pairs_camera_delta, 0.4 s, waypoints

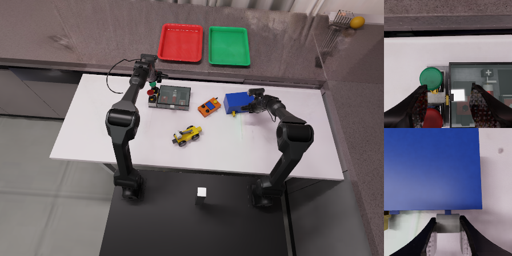R 320 -108 1098, -8 -1 100, 99 -11 8, 22. L -189 -253 1034, 3 -9 100, 100 10 -2, 43. Camera 995, 2 -46 -89

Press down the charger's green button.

R: position x=+0 y=+0 z=+0 rotation rx=+0.1 ry=+0.0 rz=+0.0 grip=-5 | L: position x=-4 y=+6 z=-15 rotation rx=-0.5 ry=-0.1 rz=-0.2 grip=+1
